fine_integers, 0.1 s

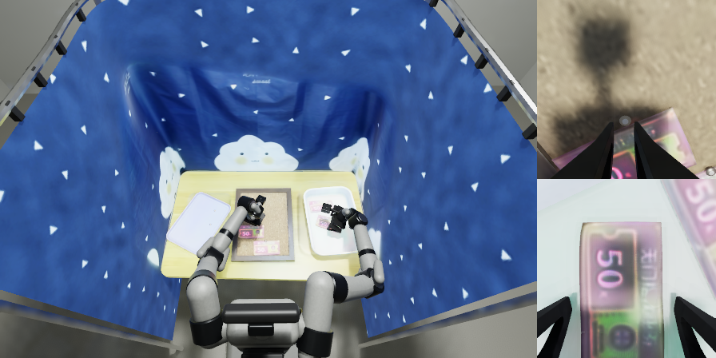R 502 -335 27, 13 40 -91, 94 -35 -1, 80. L 511 46 35, 14 -6 -99, -45 -89 -1, 16. Camera -112 -25 1343, 56 0 -83, -2 -100 -1
50213,-33465,2709,-23317,-16225,-5037,8033,51091,4630,3537,30199,-7175,2300,1603

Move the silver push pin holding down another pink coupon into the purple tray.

50224,-33577,5043,-23381,-16171,-5056,8092,51082,4646,3522,30207,-7144,2314,1700
